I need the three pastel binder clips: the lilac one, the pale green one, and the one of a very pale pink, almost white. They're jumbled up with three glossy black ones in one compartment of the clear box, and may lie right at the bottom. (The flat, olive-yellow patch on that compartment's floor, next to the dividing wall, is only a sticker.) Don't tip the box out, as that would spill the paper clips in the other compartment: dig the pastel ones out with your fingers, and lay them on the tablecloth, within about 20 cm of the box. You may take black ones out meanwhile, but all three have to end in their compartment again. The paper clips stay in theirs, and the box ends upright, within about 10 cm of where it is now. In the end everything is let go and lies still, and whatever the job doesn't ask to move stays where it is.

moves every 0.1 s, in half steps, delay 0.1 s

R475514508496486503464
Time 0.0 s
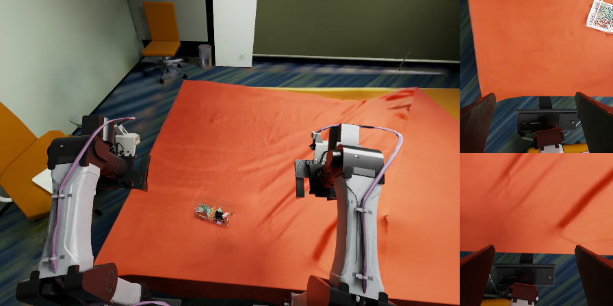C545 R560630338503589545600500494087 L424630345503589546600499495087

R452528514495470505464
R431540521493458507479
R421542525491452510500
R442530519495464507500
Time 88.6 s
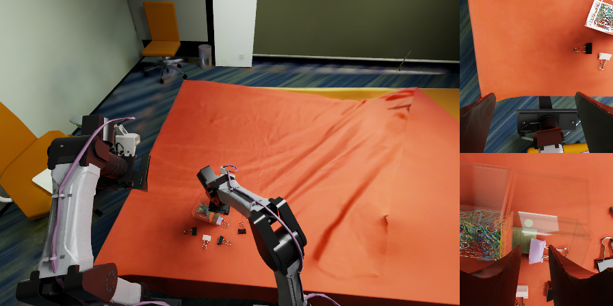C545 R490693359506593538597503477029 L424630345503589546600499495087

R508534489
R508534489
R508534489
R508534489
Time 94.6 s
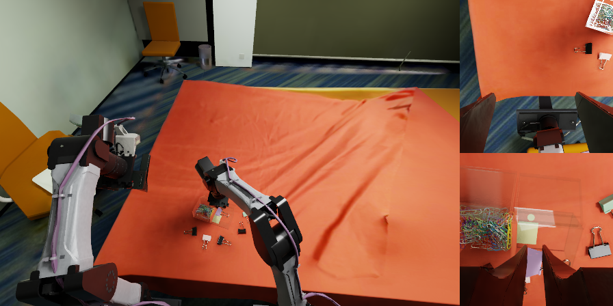C545 R490686360509594533597499475016 L424630345503589546600499495087

R543460438524482500490
R548452433528478497490
R541456443526478496490
R539466441524478496490
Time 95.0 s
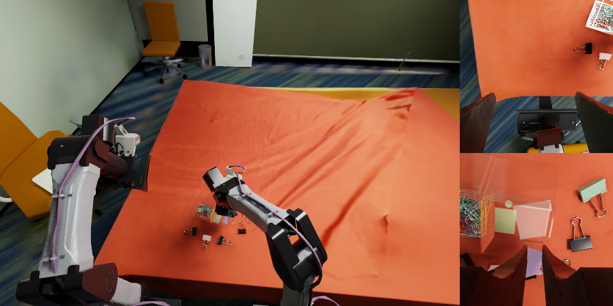C545 R497685353507591541598502479016 L424630345503589546600499495087

R541474439524476496490
R539476441521478494490
R534492448522478496490
R529510457522480496490
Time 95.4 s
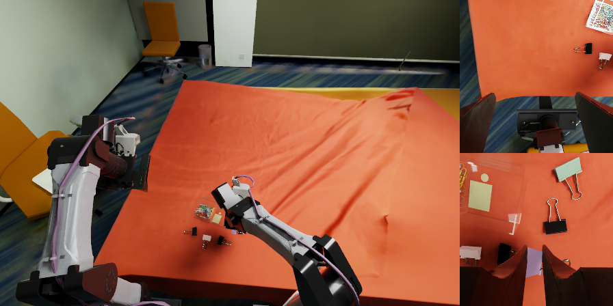C545 R505684342504585552599503489016 L424630345503589546600499495087

R526516461515484495490
R512518476510488496490
R501516492508490499490
R497516496506492499490
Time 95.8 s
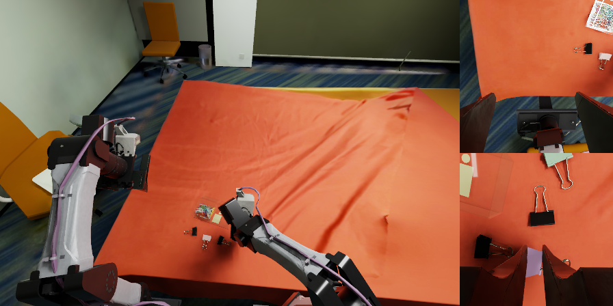C545 R509690337502582557600502494016 L424630345503589546600499495087

R497512494504492497490
R495512495504494497490
R495512497504494497490
R495514497502494498490
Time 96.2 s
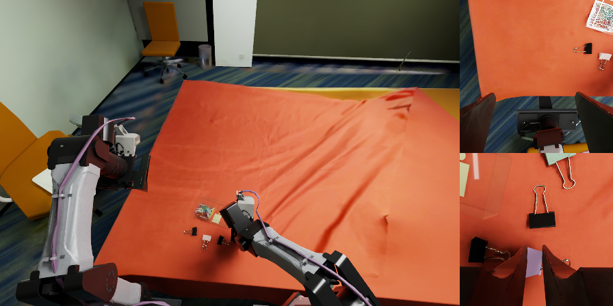C545 R509693336501581559600503494016 L424630345503589546600499495087

R497514494502494498490
R495510495502494498490
R497508494502494498490
R495508497502494498490
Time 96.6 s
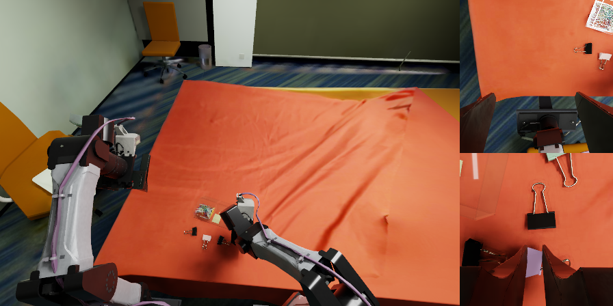C545 R509696336501581559600503494016 L424630345503589546600499495087

R495504497502494498514
R495500497502494498512
R494496499502494498510
R494494499502494498500
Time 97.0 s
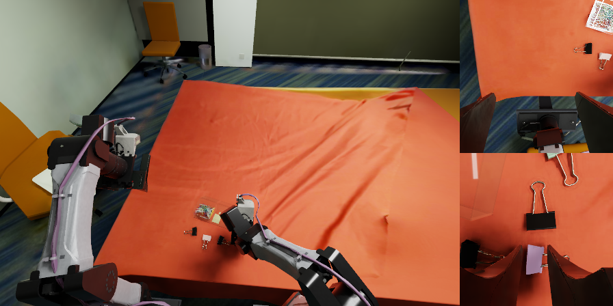C545 R509697336501581559600503494026 L424630345503589546600499495087

R494494499502494498500
R494494499502494498500
R494494499502494498500
R494492499502494498500
R494492499502494498500
R492492499502494500500
R492492499502494500500
R494492499502494498500
R494492499502494498500
R494492499504494499500
R492492499504494499500
R494492499502494498500
R494492499502494498500
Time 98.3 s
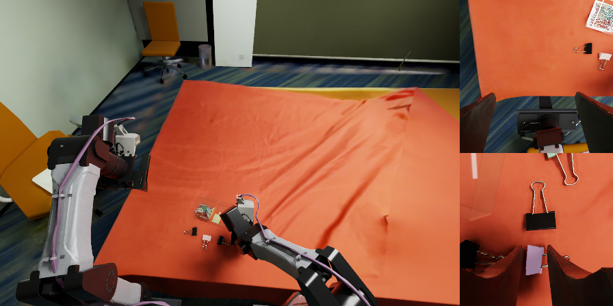C545 R509698336501581558600502495026 L424630345503589546600499495087

R494492499502494498500
R494492499502494498500
R494492499502494498500
R494492499502494498500
R494492499502494498500
R494492501
R496492501
R496492503
R496492503
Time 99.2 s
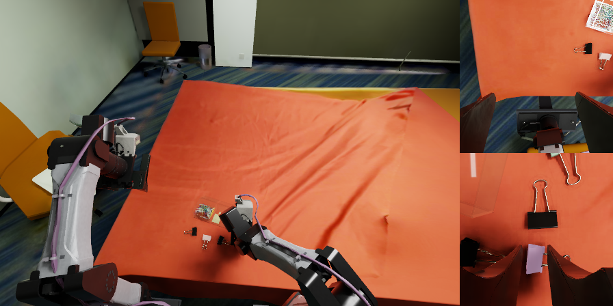C545 R509698336501581558600501497026 L424630345503589546600499495087

R496492503
R496492503
R496492503
R494492503
R495492505
R495490505
R497490505
R495490507
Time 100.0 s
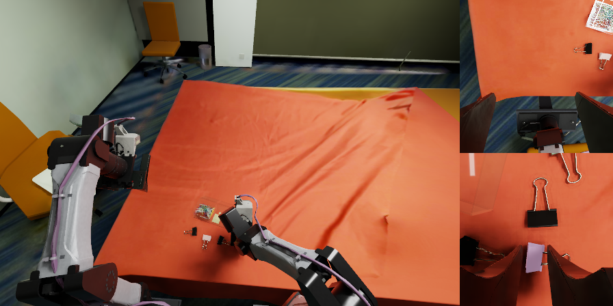C545 R509698335501581558600501497026 L424630345503589546600499495087

R492466513
R489442518
R485420521491498506522
R487410518477496506522
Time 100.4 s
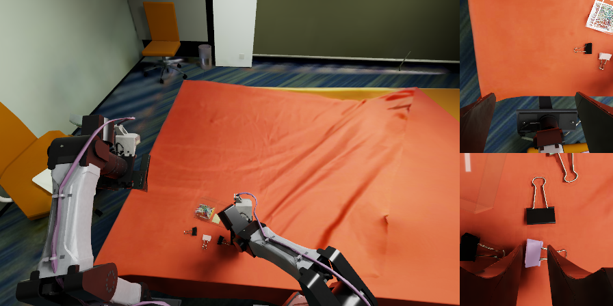C545 R509696335503583556600498497026 L424630345503589546600499495087

R490412524467494509513
R497426529463494510500
R505476532463492508500
R505508532469492509500
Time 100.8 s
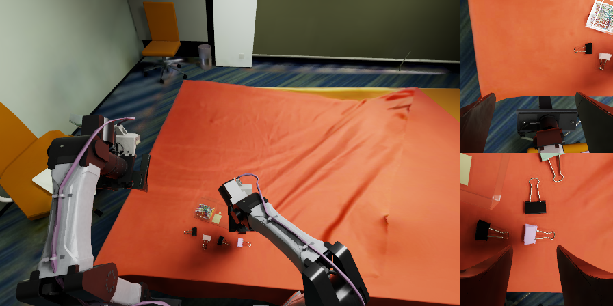C545 R511680338504592539600496498047 L424630345503589546600499495087

R506528525471492507500
R502520514481492505500
R494516513491494508500
R493514509497496509500
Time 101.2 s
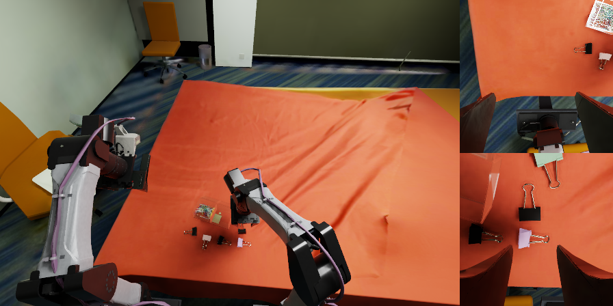C545 R513683341504596526600496502047 L424630345503589546600499495087

R494518511497500507500
R495524509497502507500
R499528506497502505500
R501528504497502505500
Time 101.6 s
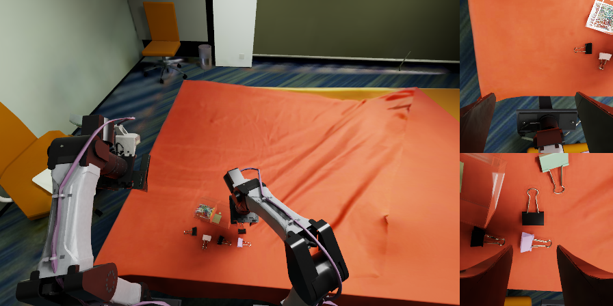C545 R512685342502596526600497503047 L424630345503589546600499495087

R504532497494502503500
R503532495492502503500
R503526495492502503500
R503520495494502503500
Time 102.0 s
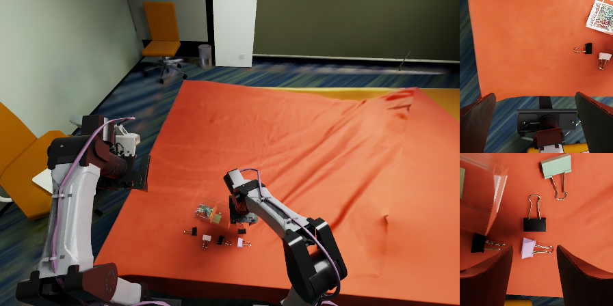C545 R511686344501596528600498503047 L424630345503589546600499495087

R503518495494502503500
R503518495494502503500
R503518495494502503500
R503518495494502503500
R503518495494502503500
R503514493
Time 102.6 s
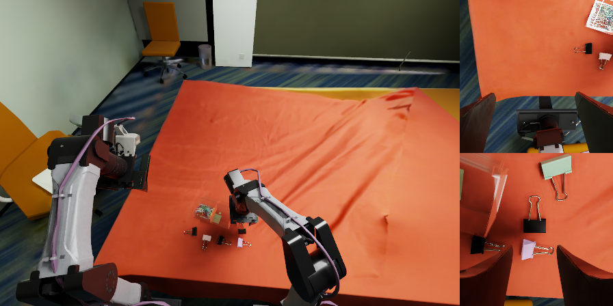C545 R511688344501596527600498503047 L424630345503589546600499495087

R501508496
hold
hold
hold
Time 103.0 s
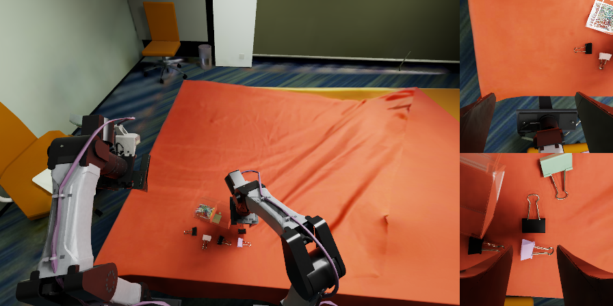C545 R512689343501597525600499503047 L424630345503589546600499495087

R500520502
R498536502502500500500
R500538498
R501534494
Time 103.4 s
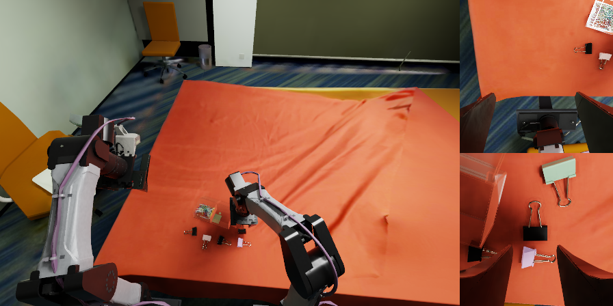C545 R511692344500596526600500502047 L424630345503589546600499495087

R500528498
R500524498
R499520496500498500500
R500516498
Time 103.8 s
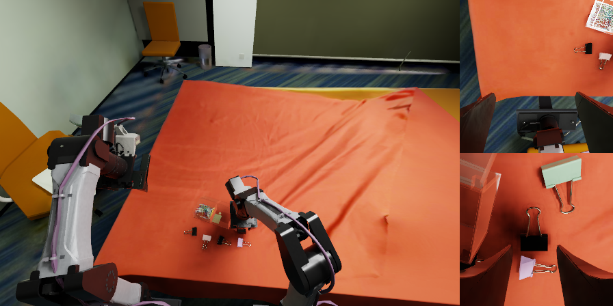C545 R511697343500597526600500502047 L424630345503589546600499495087

R500516498
R500518498
R500518498
R500512498
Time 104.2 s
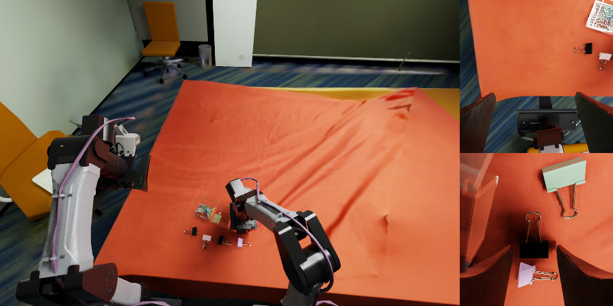C545 R511700343499596527600500503047 L424630345503589546600499495087

R500504498
hold
hold
hold
R498500500500500500460
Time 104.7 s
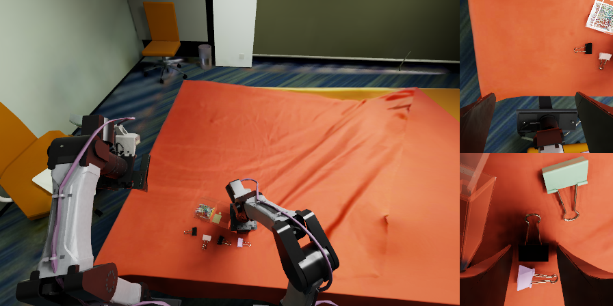C545 R512701343500597526600500503047 L424630345503589546600499495087

R498500500500500500460
R498500500500500500470
R498500500500500500471
R500500500500500500471
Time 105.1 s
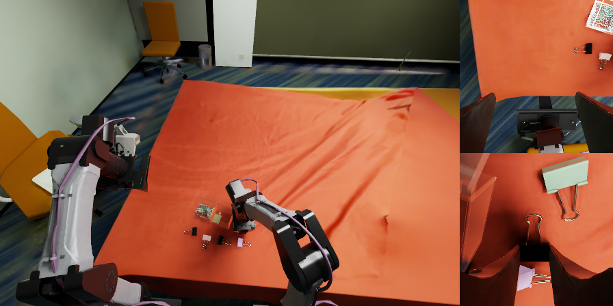C545 R512701343500597526600500503030 L424630345503589546600499495087

R495474507
R492448513
R491410518500512500490
R488380524503522504490
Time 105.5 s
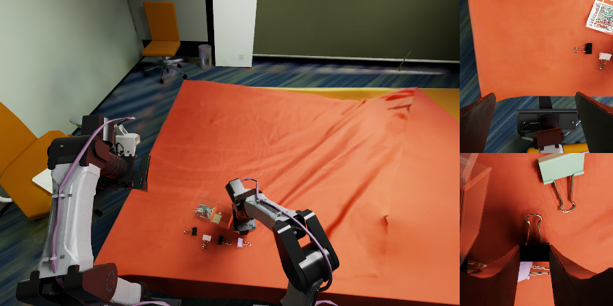C545 R512700342501597523600498503030 L424630345503589546600499495087

R478364528503532506490
R471358531505538507490
R446392541507538507490
R426436542505536505490
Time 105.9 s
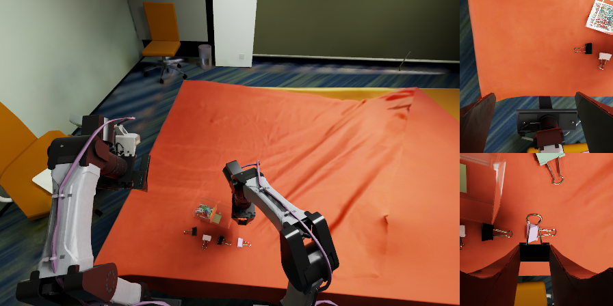C545 R510678344504598518599498490030 L424630345503589546600499495087

R424472533500532502490
R430498528500530502490
R440506530502528502490
R450510526502526502490
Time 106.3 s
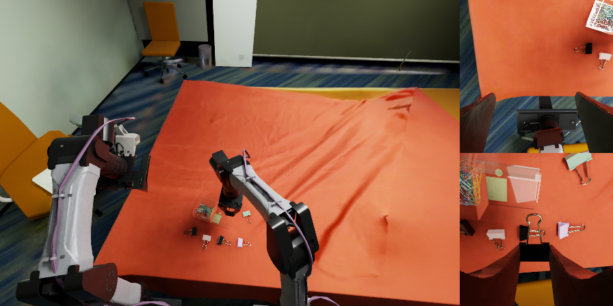C545 R498675349504599516597500477030 L424630345503589546600499495087

R457510521502522500490
R472500515504516499490
R482502513504510499490
R488504512506506499490
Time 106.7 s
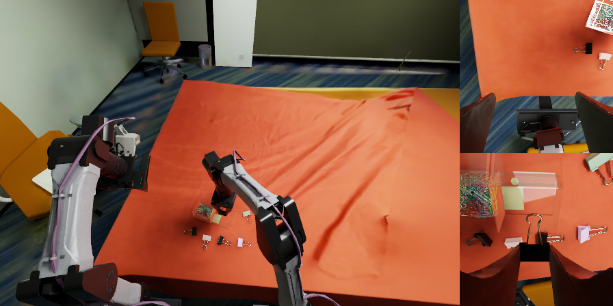C545 R493679352505599513595499469030 L424630345503589546600499495087

R490506512506504499490
R490508512506504499490
R493512507
R495518505
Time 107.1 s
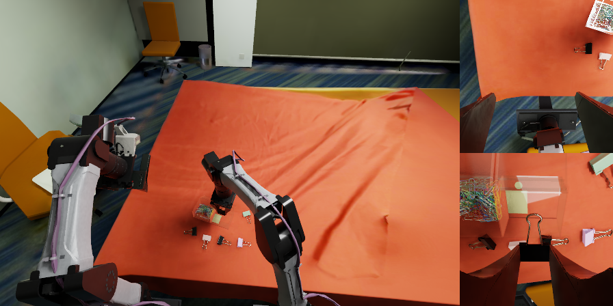C545 R492680353504599515595501467030 L424630345503589546600499495087

R496520503
R496518501
R498512500
R498506498
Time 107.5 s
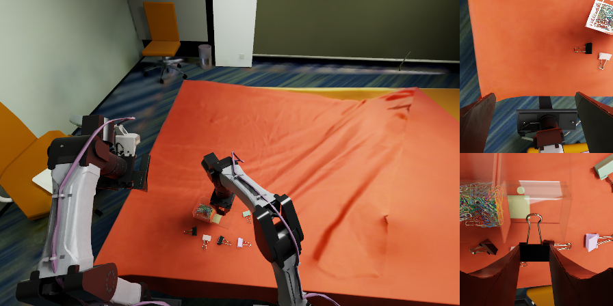C545 R491682354504599515594501467030 L424630345503589546600499495087

R498504498
R498504498
R498504498
R498504498
hold
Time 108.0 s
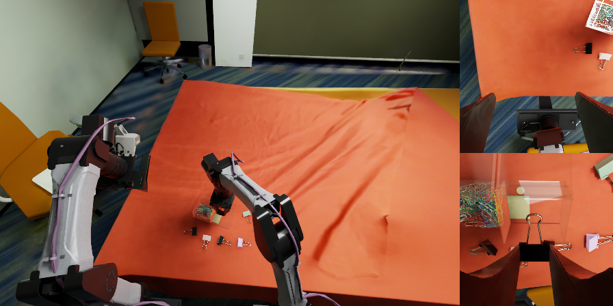C545 R491683354505599515594501467030 L424630345503589546600499495087

hold
hold
hold
hold
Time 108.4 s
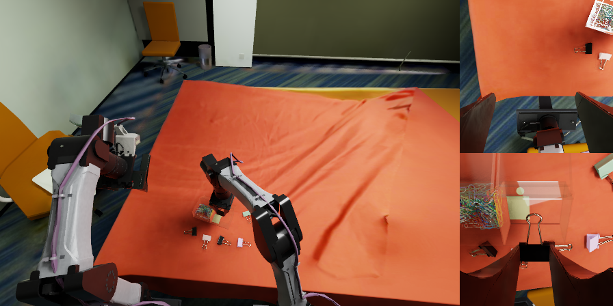C545 R491683354506599515594500466030 L424630345503589546600499495087

hold
R498510498498500500490
R497522496496500499490
R497532496
R499536496
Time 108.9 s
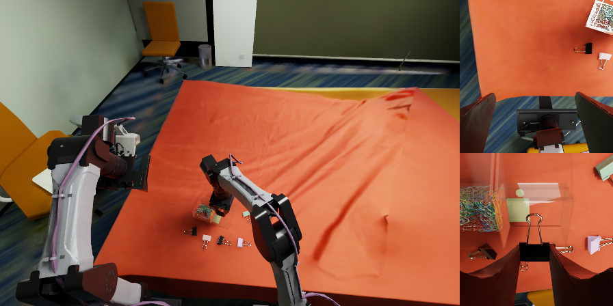C545 R491685354507599515594499466030 L424630345503589546600499495087

R499536496
R501534496
R500522498
R499520496
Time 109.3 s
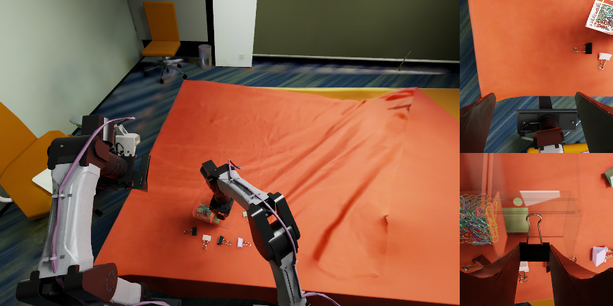C545 R491692353507599514594498466030 L424630345503589546600499495087

R500518498
R500516498
R500516498
R500516500
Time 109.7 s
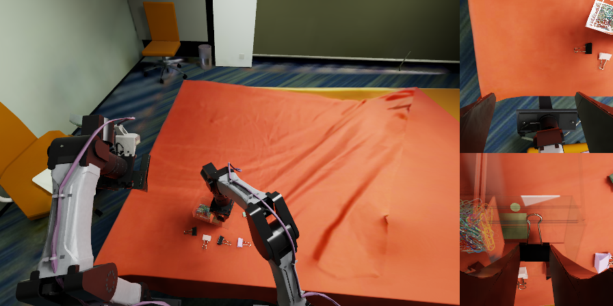C545 R491695353507599514594498466030 L424630345503589546600499495087

R500514498
R502514498
R500516498
R500512498
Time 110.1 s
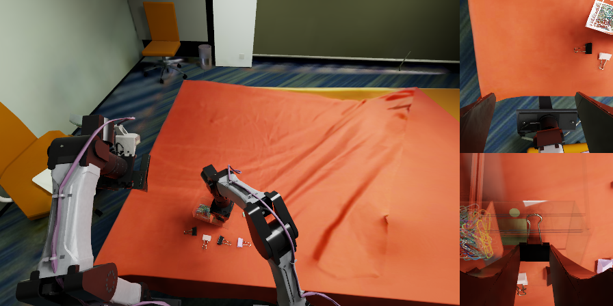C545 R491697353507599514594498466030 L424630345503589546600499495087

R500506498498500500514
R500500498500500500507
R500498500500500502505
hold
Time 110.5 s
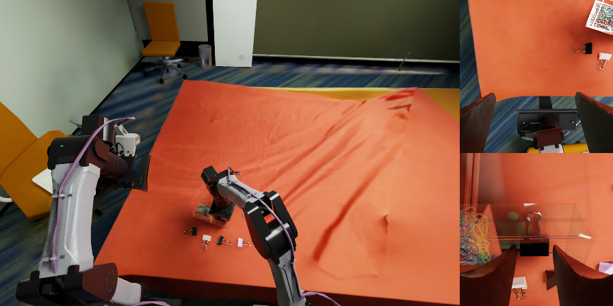C545 R491699353507599514594498466039 L424630345503589546600499495087

hold
R498496500
R498496500
R498496500
R500496500
R498496500
R498494500
R498494500
R498494500
R498494500
R498494500
R498494500
R498494500
R498494500
R498494500
R498496500
R498496502
R500496500
R500496502
R500496502
R500496502
R500496502
R500496502
R500496502
R500496500
R500496500
R498496500
R500496502
R495470507
R492444513
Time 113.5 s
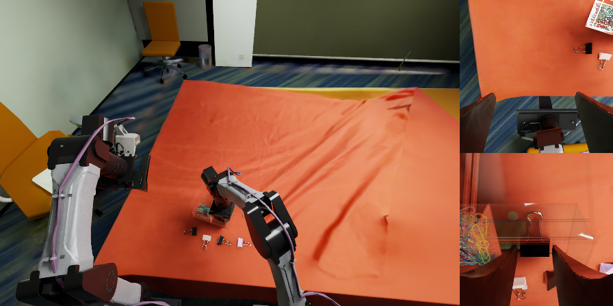C545 R491699353507599513594498466037 L424630345503589546600499495087

R489420518504492501500
R487416520507484503500
R492432511505470503511
R493446509505458503511
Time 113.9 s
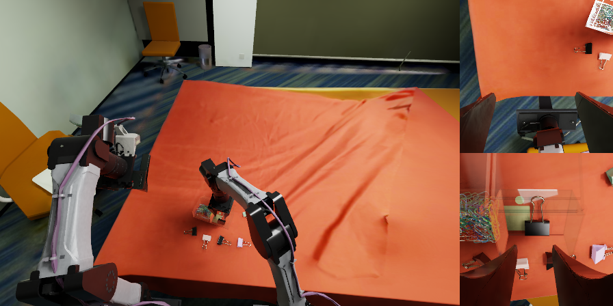C545 R490690354507599512595497467037 L424630345503589546600499495087

R494452501503448504508
R495452495503444504500
R494452489505442503500
R493450485505440505500
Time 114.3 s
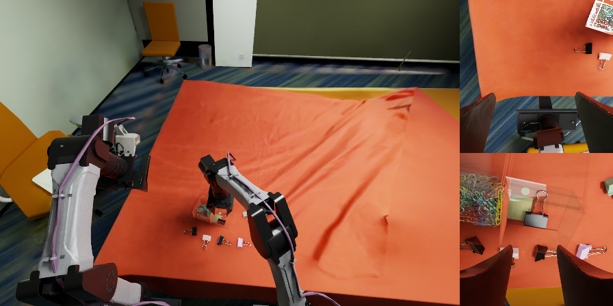C545 R490686353504599512599497490047 L424630345503589546600499495087

R491450479505440505500
R494456473505440505500
R495468466503440504500
R500478462500440502500
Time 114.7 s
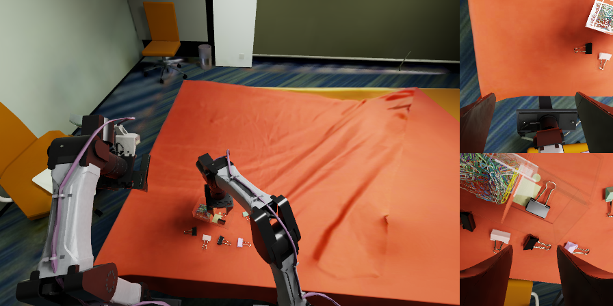C545 R490681351498599514598499517047 L424630345503589546600499495087

R498486462500440500500
R496488464502440502500
R495488466503440504500
R497486466503440504500
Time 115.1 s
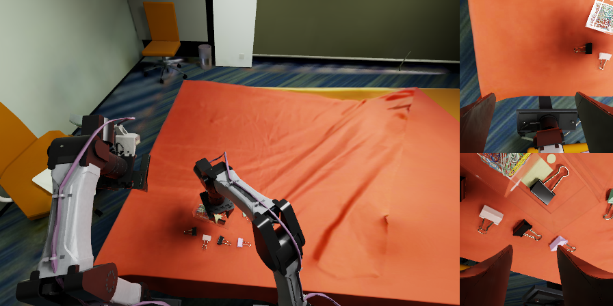C545 R490681345496599511590499544047 L424630345503589546600499495087

R495488468503440504500
R495488468503440504500
R495490468503440506500
R495490466503440506500
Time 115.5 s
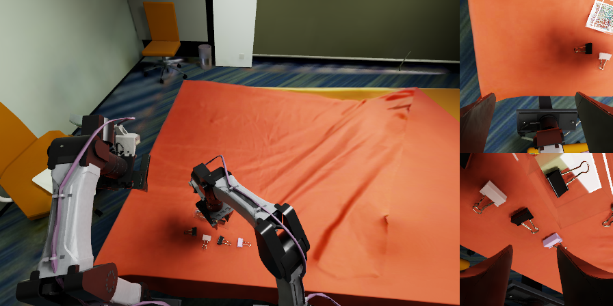C545 R490681340493599509575499567047 L424630345503589546600499495087

R493492469503440506500
R491494469503440504500
R491504471501442504500
R492514473501444504500
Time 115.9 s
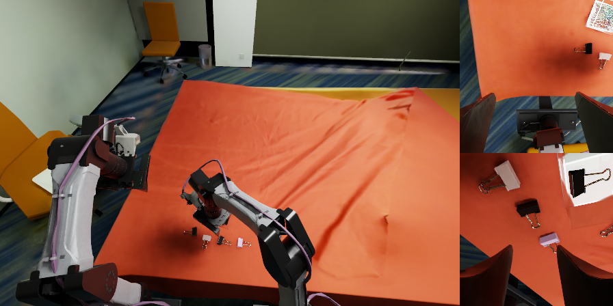C545 R490681336491599507557500582047 L424630345503589546600499495087

R491518483501460506500
R492516491501474506500
R493512495503486506500
R493510495501490504500
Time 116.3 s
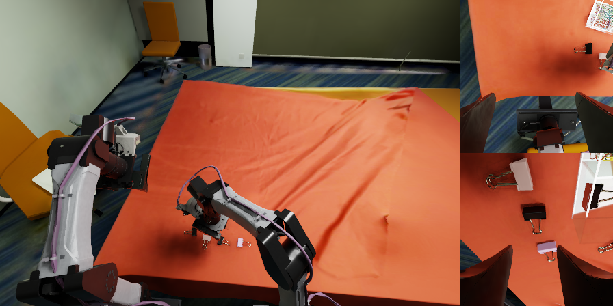C545 R489686333489599504538501592047 L424630345503589546600499495087

R493508495500492502500
R491510495501494504500
R493516495500494502500
R495514493
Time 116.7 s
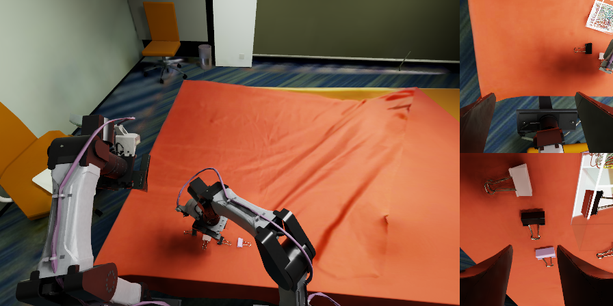C545 R489688334488599505537500593047 L424630345503589546600499495087

R495508493
R495506495
R497506494
R497506494
R497506494
R497506494
R497506494
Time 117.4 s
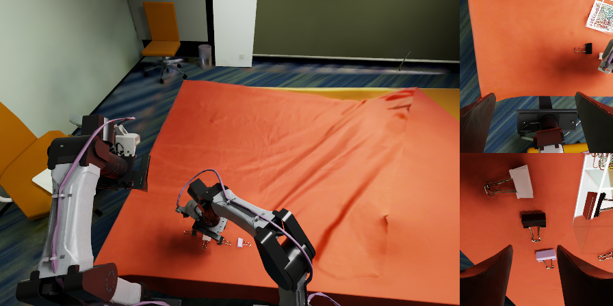C545 R489689333488599505537500593047 L424630345503589546600499495087

R497504494
R497502496
hold
hold
